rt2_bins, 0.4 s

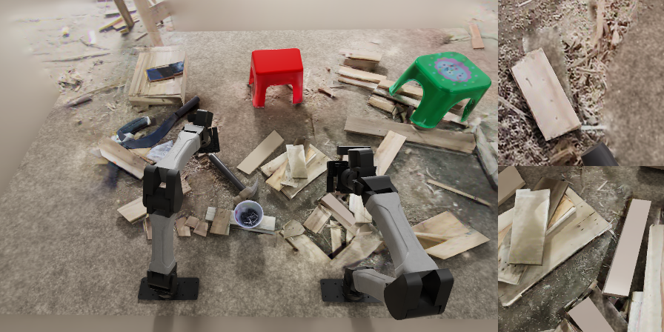R 298 -273 176, 64 2 -76, 2 -100 -2, 74. L 516 219 73, 53 10 -84, 16 -99 -1, 67. Camera -154 13 986, 55 2 -83, 1 -100 -2

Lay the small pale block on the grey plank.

0 128 128 128 128 128 128 0 144 139 117 131 112 169 22
